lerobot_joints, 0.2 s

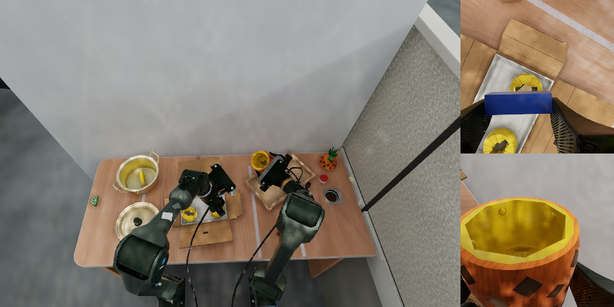R joints -30 111 -47 -70 -56 -6, 435 -192 104, 83 45 -33, 56 -62 55, 82. L joints -24 86 -57 -11 53 40, 274 4 127, 16 -23 -96, -84 -54 -1, 56. Camera -122 -37 1001, 56 -2 -83, -3 -100 0
{"right_j1.pos": -30.0, "right_j2.pos": 111.4, "right_j3.pos": -47.0, "right_j4.pos": -69.9, "right_j5.pos": -55.9, "right_j6.pos": -6.4, "right_grip.pos": 82, "left_j1.pos": -24.2, "left_j2.pos": 86.3, "left_j3.pos": -57.3, "left_j4.pos": -10.5, "left_j5.pos": 53.3, "left_j6.pos": 39.5, "left_grip.pos": 56}

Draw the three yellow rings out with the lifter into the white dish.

{"right_j1.pos": -30.0, "right_j2.pos": 111.4, "right_j3.pos": -47.0, "right_j4.pos": -69.9, "right_j5.pos": -55.9, "right_j6.pos": -6.4, "right_grip.pos": 60, "left_j1.pos": -24.1, "left_j2.pos": 86.5, "left_j3.pos": -57.7, "left_j4.pos": -11.0, "left_j5.pos": 53.7, "left_j6.pos": 39.9, "left_grip.pos": 40}
